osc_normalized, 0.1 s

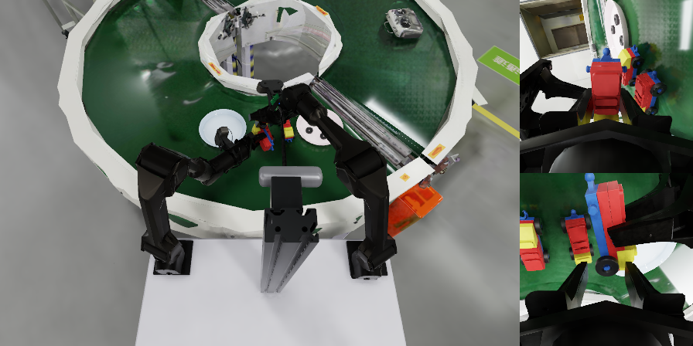R 418 23 138, 28 36 -89, -34 91 26, 42. L 380 28 107, 69 -69 -20, 0 28 -96, 31. Camera -191 30 936, 47 0 -88, 3 -100 1

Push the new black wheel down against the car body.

[0.003, -0.029, 0.064, 0.000, 0.000, 0.000, 0.02, 0.000, 0.000, 0.000, 0.000, 0.000, 0.000, 0.66]
